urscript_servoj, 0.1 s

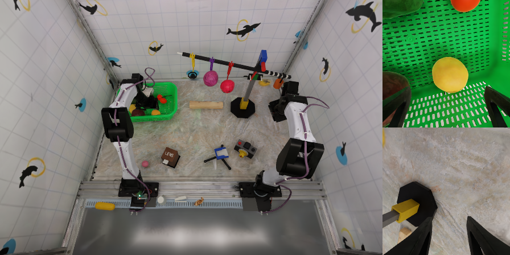R joints -14 87 74 -53 0 60, 347 -392 167, 41 -11 -91, -89 -29 -36, 37. L joints 0 123 106 -65 13 5, 448 273 89, 14 -22 -97, -11 -97 20, 80. Camera -177 1 945, 50 4 -87, 1 -100 -4
servoj([-0.2406, 1.5115, 1.2951, -0.9241, -0.0036, 1.0531]) # right
rq_move(157) # right
servoj([-0.0051, 2.1503, 1.8438, -1.1302, 0.2186, 0.0937]) # left
rq_move(43) # left

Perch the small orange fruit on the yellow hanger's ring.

rq_move(159) # right
servoj([-0.0211, 2.1957, 1.7781, -1.0526, 0.2353, 0.0838]) # left
rq_move(46) # left
